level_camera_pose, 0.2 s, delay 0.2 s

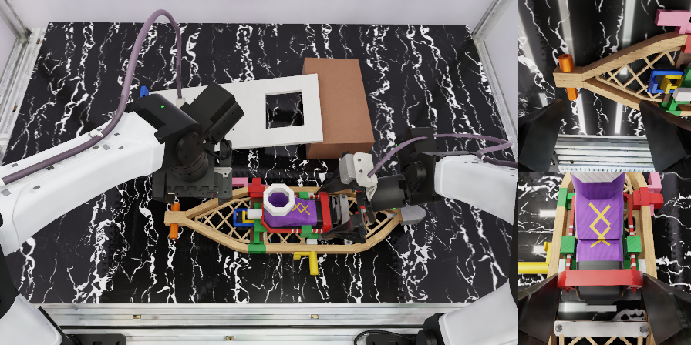R 135 673 256, -92 38 -2, -2 1 100, 82. L -104 636 270, -3 97 23, 100 2 2, 79. Camera 724, 1 89 45, 100 -1 0
R534668314408538498498501600082 L474659317497597523600502502079

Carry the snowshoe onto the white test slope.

R534668314408538498498501600069 L466662310500597526600500499080
